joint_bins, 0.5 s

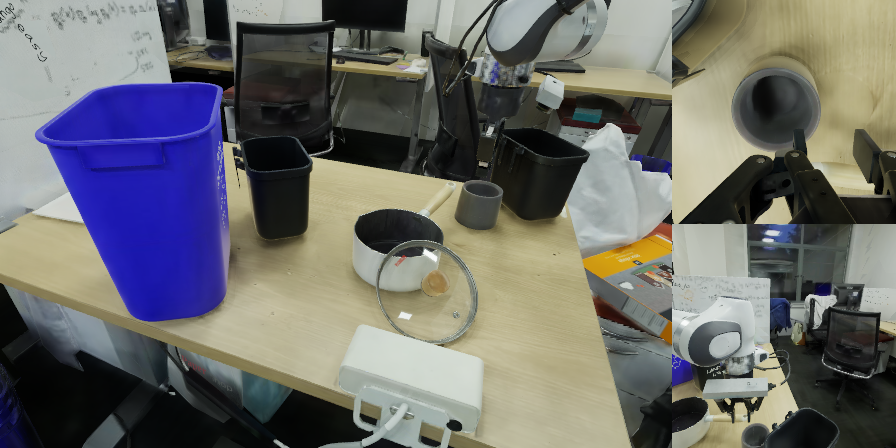R joints -25 32 8 -100 -5 132 -39, 629 -209 144, -1 0 -100, -38 93 0, 40. Camera 259 506 465, 64 -55 -53, -64 -77 2

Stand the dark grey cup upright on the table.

128 143 125 127 127 144 127 115
